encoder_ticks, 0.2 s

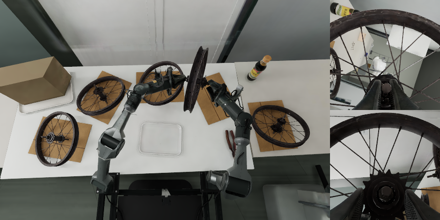R joints -15 78 -66 83 47 2, 408 -247 397, 85 50 -17, -16 -6 -99, 44. L joints -29 123 -121 -79 42 -32, 462 -122 378, 34 -93 -11, 33 1 95, 9. Camera 0 -10 1193, 34 -2 -94, -3 -100 1
1877,2941,1293,2998,2578,2075,44,1723,3445,666,1145,2529,1682,9

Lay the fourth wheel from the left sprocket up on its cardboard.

1893,2959,1282,3003,2563,2064,44,1723,3445,666,1145,2529,1682,0
